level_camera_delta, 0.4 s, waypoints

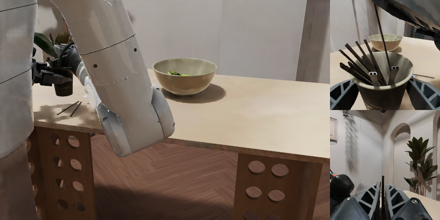R -306 248 1087, -62 -22 75, 77 0 64, 7. L -304 347 1095, 88 26 40, 42 0 -91, 63. Camera 450, 0 38 92, 100 0 0

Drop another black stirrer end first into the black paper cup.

R498494499500500500509 L500500500500500500494
